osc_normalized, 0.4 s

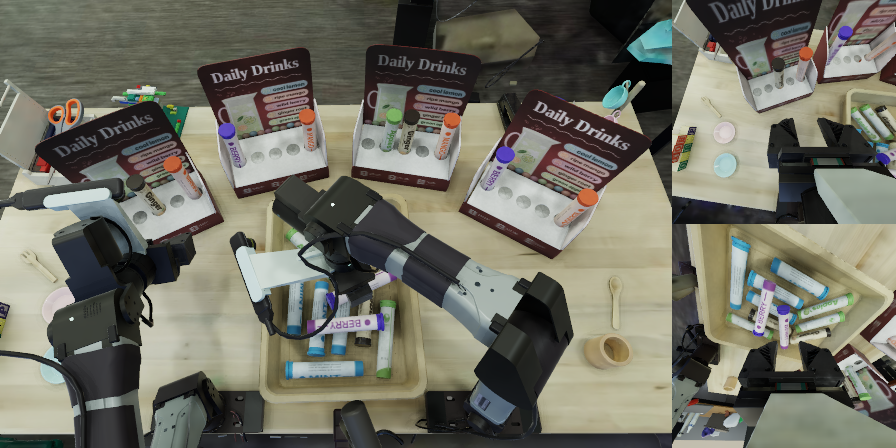R 221 -11 134, 4 -5 -100, 91 42 2, 44. L 268 318 184, 69 10 -71, 14 -99 0, 49. Camera -13 3 844, 43 1 -90, 0 -100 -2

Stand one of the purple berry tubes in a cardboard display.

[0.001, 0.003, -0.007, -0.003, -0.003, -0.006, 0.06, 0.000, 0.000, 0.000, 0.000, 0.000, 0.000, -0.08]
